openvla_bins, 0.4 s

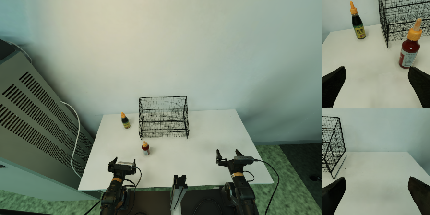R 378 253 763, 6 -57 82, 100 -1 -8, 100. L -211 312 787, 4 -40 91, 99 13 1, 100. Camera 930, -3 -67 -75

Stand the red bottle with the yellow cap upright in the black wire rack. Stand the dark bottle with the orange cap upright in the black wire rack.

104 101 117 111 108 107 235 125 106 117 119 126 122 237
